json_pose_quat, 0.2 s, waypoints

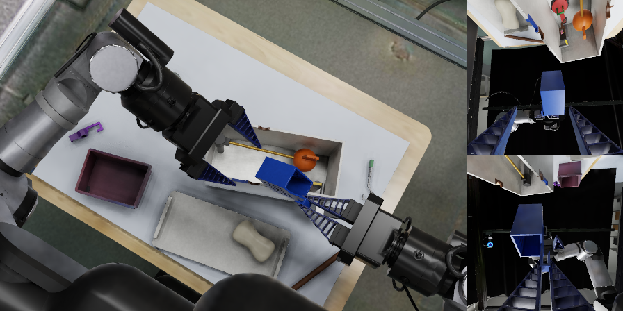R 283 -16 300, 0 97 -26, -100 0 -1, 13. L 292 108 286, -2 -80 -60, 100 -6 4, 76. Camera 149 44 1125, 17 10 -98, 50 -86 0
{"right": {"position": [0.283, -0.016, 0.300], "rotation": [0.432, -0.565, 0.558, 0.428], "gripper": 0.013}, "left": {"position": [0.292, 0.108, 0.286], "rotation": [0.318, 0.659, 0.606, -0.311], "gripper": 0.076}}

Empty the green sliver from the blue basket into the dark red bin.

{"right": {"position": [0.277, -0.011, 0.299], "rotation": [0.432, -0.561, 0.558, 0.433], "gripper": 0.000}, "left": {"position": [0.297, 0.105, 0.287], "rotation": [0.323, 0.642, 0.618, -0.319], "gripper": 0.075}}
